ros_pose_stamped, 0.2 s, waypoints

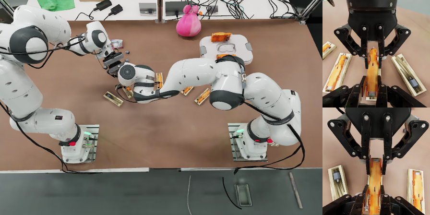R 323 238 90, 34 22 -91, 54 -84 -1, 24. L 366 266 99, -52 -34 -79, -54 84 -1, 24. Camera -233 21 1052, 38 -1 -93, -2 -100 0
right_pose: {position: {x: 0.3226, y: 0.2381, z: 0.0896}, orientation: {x: -0.939, y: -0.274, z: -0.197, w: 0.062}}
right_gripper: {position: 0.0242}
left_pose: {position: {x: 0.3656, y: 0.2664, z: 0.0991}, orientation: {x: 0.264, y: -0.907, z: 0.094, w: 0.314}}
left_gripper: {position: 0.0236}

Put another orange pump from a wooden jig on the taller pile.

right_gripper: {position: 0.0003}
left_pose: {position: {x: 0.3656, y: 0.2664, z: 0.0991}, orientation: {x: 0.263, y: -0.908, z: 0.093, w: 0.314}}
left_gripper: {position: 0.0444}
